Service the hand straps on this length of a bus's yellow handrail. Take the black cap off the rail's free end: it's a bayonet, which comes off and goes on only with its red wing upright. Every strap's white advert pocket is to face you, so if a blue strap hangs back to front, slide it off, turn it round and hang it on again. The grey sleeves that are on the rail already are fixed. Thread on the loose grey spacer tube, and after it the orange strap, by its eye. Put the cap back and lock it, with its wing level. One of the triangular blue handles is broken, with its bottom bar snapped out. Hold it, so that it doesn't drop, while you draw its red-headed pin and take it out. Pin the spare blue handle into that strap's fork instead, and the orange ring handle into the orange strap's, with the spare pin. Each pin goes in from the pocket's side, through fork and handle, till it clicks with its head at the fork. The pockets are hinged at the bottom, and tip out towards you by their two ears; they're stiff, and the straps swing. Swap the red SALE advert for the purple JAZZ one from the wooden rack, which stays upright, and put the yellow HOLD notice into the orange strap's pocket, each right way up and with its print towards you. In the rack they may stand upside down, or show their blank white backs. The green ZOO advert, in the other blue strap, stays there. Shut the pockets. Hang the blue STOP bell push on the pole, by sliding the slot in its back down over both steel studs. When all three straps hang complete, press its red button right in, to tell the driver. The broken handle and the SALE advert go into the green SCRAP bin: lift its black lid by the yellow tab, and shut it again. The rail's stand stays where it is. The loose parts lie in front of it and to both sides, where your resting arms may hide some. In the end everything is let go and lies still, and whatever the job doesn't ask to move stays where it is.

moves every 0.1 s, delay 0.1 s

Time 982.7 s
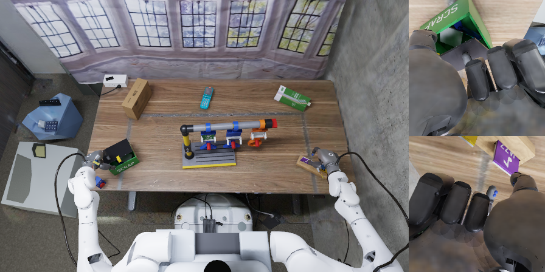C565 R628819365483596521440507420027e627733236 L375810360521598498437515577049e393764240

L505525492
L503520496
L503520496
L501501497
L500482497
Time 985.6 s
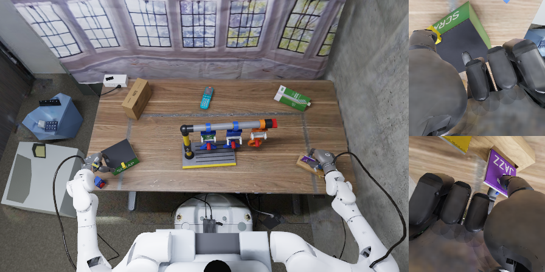C565 R627823367482596520441506419003e626738239 L375807358522598497438516577049e392763238

R499496499e498505495
hold
R498500500
R498500500
R498500499
R498501499
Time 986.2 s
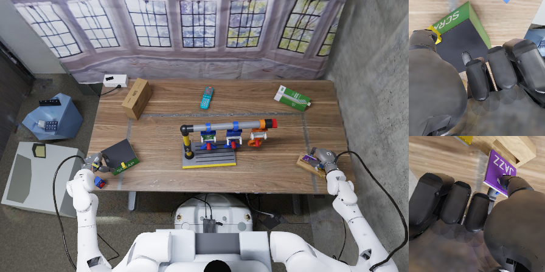C565 R627822367482596520441506420003e626738238 L375807358522598497438516577049e392763238

hold
hold
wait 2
R486495502502497502500 L514496503503503499500
R473491503505495505500 L528491506505507497500
R466488504507494507500 L535489507506509495500
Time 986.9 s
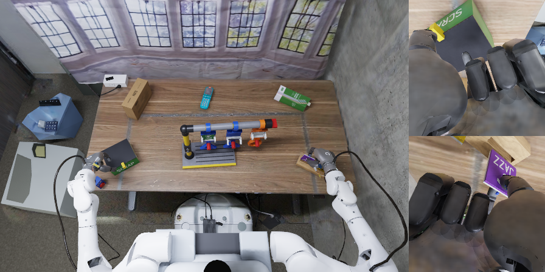C565 R623821367480596522443507418003e626739237 L378805359523597499440515579049e393764237

R478493502505496505500 L522493505504506497500
R477494500504496505500 L522492505504506497493
R472490500506496507500 L529490506505508496493
R465488500507495508500 L534488506506509496500
R477493500504497506500 L522492504504506497500
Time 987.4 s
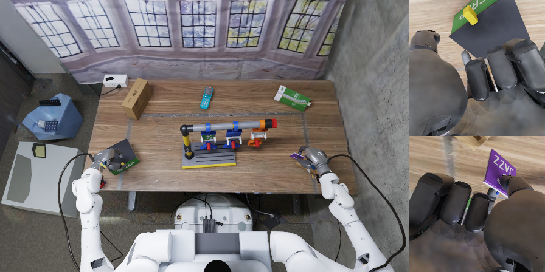C565 R607815368467589530450510414003e624741234 L394800361531595503454512588042e395766236

R477493498504498507500 L523492504504506497500
R473490497506498508500 L529489504506507496500
R466490495506496510500 L535487504507509495500
R477493497504497507500 L523491503504506497500
R478493497504498507500e494510494 L522491503504505497494
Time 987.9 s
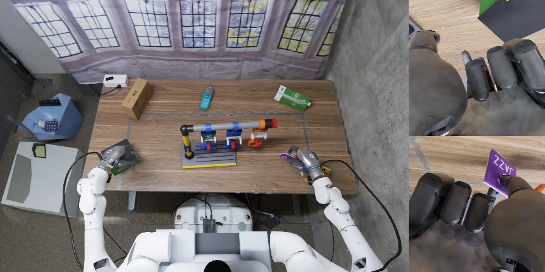C565 R594812367454582535453511412003e622744231 L408794363537593507466507594042e397768236

R473490496506498509500e492512492 L529488503506507496494
R466489494507497510500 L535486502507509495500
R478493496504498507500 L523491501504506496500
R478492495504498507500 L522490501504505496500
R473488495505498509500 L528487501506507495500
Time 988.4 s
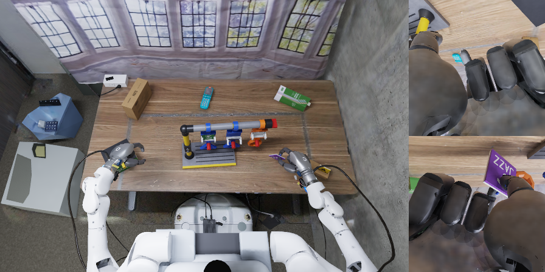C565 R582807365442571540455513412003e619748228 L420789364545589510476501597036e399770237

R466487492506497510500 L535484501507508495500
R477491495504498507500 L523490501505505497500
R478490495504498507500 L524489500505505496493
R474486495505498509500 L528486499506507494493
R468484493505497510500 L534483499507508494500e502502502
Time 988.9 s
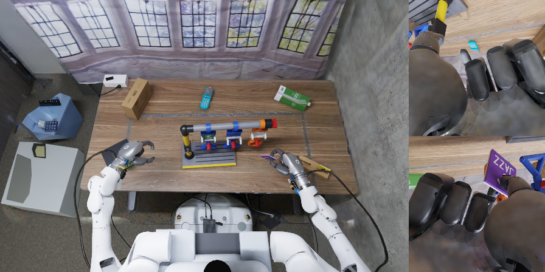C565 R568801361431558543457514411003e617752227 L435782363554583513488492599029e401772237

R478489496504498507500 L522489500504505496500e500500501
R479488497504498507500 L523490498504506496500
R475484497505498508500 L528486497506507495500
R469482496506498509500 L532483497507507493500
R478486498504498507500 L522488498505505495500
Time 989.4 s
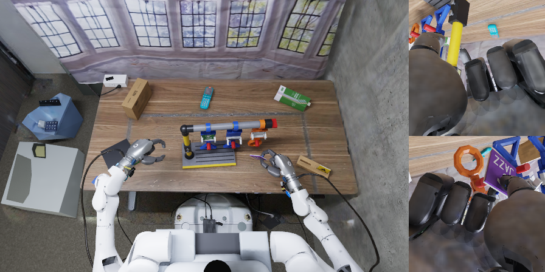C565 R557795359423546544458516411003e614756226 L447775362561578514497484599029e402773239

R471482498505497508500 L530483496506507493500
R460474499508496511500 L543475494509510490500
R450468496510494513500 L551470490510512489500
R450467496509494513500 L550469489510512488500
R452466495509494513500 L549468488510512487500
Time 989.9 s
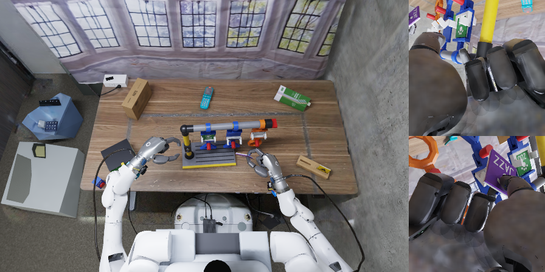C565 R539784358414527543461520410003e609764229 L465764359575565513509471595029e406777242

R451465494509494513500 L549468486510512487500
R459470495507494511500 L529481492506507492500
R466474495506495509500 L511494497502502497500
R470476496506496507500
R480485498504497505500
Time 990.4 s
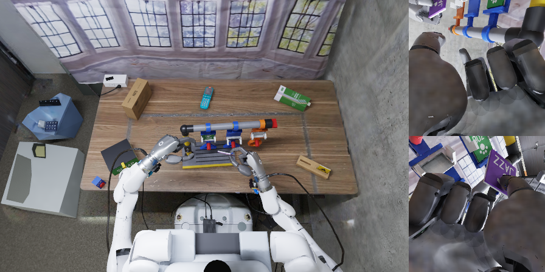C565 R518770355407506537466526409003e601774234 L480754355584553510516459590029e410781246

R481484497504497505500
R476482497504496505500
R472480495505496505500
R481485497504497504500
R485487498503497504500
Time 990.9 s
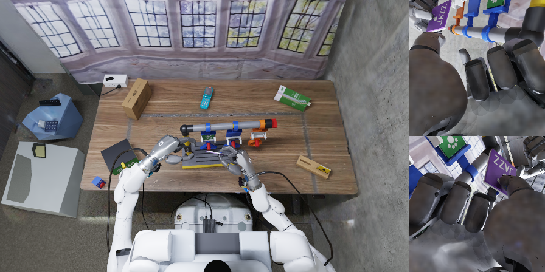C565 R506761352405495530470530410003e595780239 L480754355584553510515459590029e410781246

R486489499502498503500
R486490498502498503500
R488492498502498502500
R490493499502499502500
R493495499
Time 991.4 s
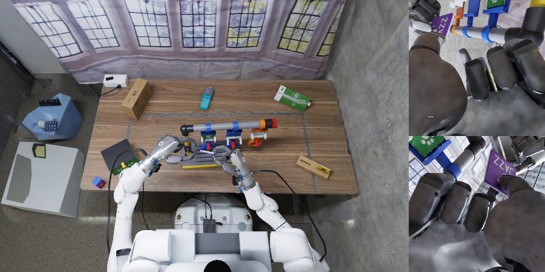C565 R500756352404491527472532410003e591782242 L480754355584553510515459590029e410781246

R494496499501499502500
R495496500
R494496500501499501500
R494496500
R496498500
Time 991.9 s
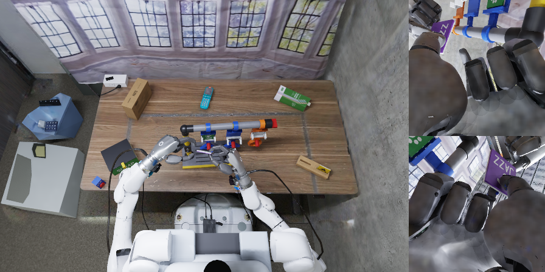C565 R497754351404488525472533410003e589784243 L480754355584553510515459590029e410781246

hold
hold
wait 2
L506503501
L512507501
L510505500
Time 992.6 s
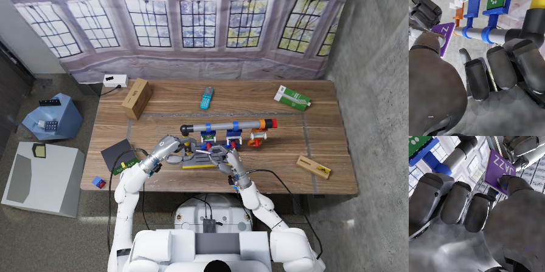C565 R496754351404488525472533410003e589784243 L481755355584553510515459590029e411781246

L509504501
L509504502499500499500
L510505501
L506503501
L505502501
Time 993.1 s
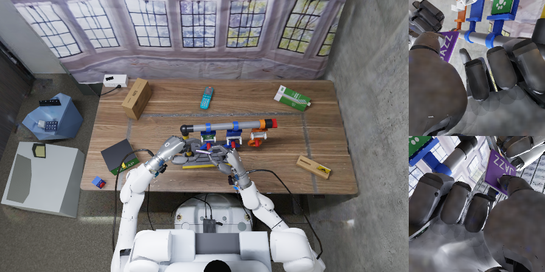C565 R496754351404488525472533410003e589784243 L486757355584553509515460590029e413782246

L505502501
L506503501
L506503501
L507503501
L504502501500500500472
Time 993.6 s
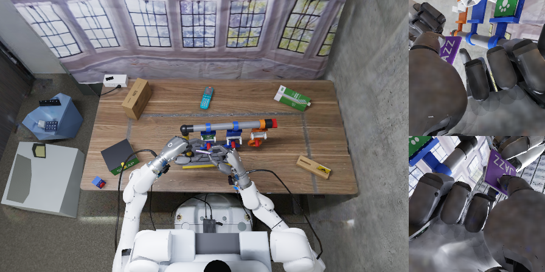C565 R496754351404488525472533410003e589784243 L489759355584553509515460590029e414783246

L501500501500500500472
hold
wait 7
R500500500500499501522
R500500500500499501522
R500500500500500500512
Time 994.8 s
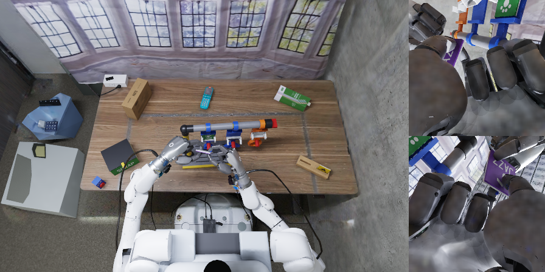C565 R496753351404487525472533410013e589784244 L489759355584553509515460590003e415783246

hold
hold
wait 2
R509501498
R516502496
R518503497
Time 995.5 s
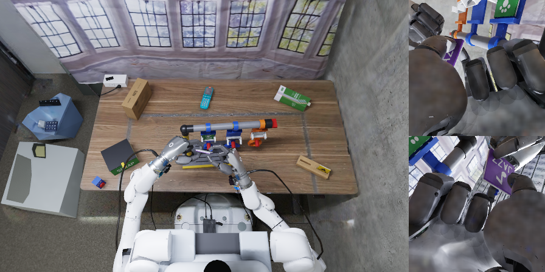C565 R499754350404487524473533410019e590783243 L489759355584553509515460590003e415783246

R511502498
R509501499
R509501498
R509501498
R508502499
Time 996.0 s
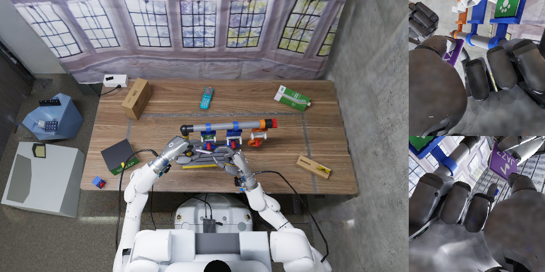C565 R504754349404488524473533410019e593781241 L489759355584553509515460590003e415783246

R509501499
R509502499
R508502499
R505502500
R503502501
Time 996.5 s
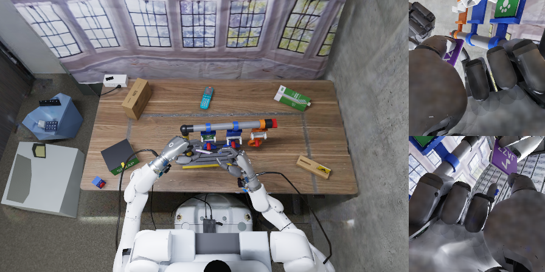C565 R507755348404487524473533410019e595780240 L489759355584553509515460590003e415783246

R501501501
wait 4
L500504499494500495500
L499508497489499489500
L499514498486498488500
L500514498486498488500
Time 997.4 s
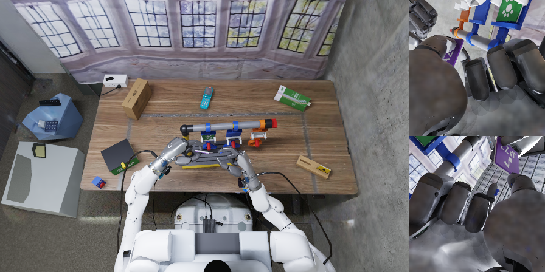C565 R507755348404487525472533410019e595780240 L489761355590544505510469595003e417784243

L502514500486497489500
L503515502485495490500
R498508501497495502500 L506518503485493492500
R495515501493490504500 L509521503487491495500
R492520501491487503500 L510525499492489500500
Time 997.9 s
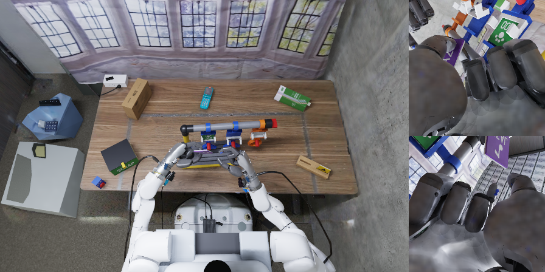C565 R507756349403485521475529408019e596780242 L489768357595532505498490600003e423784235

R491519500491486503500 L509526495497487504500
R492520499492486503500 L503524485502488501500
R493520498493487503500 L499521477505490498500
R495514499496492502500 L498518482502494498500
R496513499496493501505 L495514485498497494500
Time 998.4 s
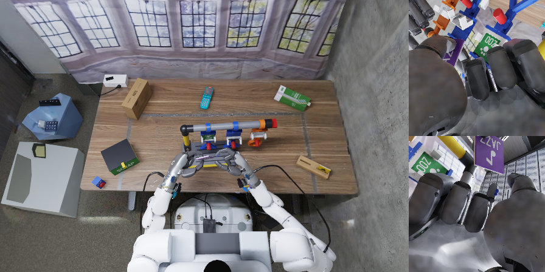C565 R505766349402481503495514401019e599780251 L490779352591533525478489597003e431780220

R496513498496491501505 L492508486499497491500e501491486
R496514498496491501500 L490510486498497491500
R497509499497494501500 L494509489498499494500
R497508499498495500500 L498505495
R497508498498495500500 L500502499
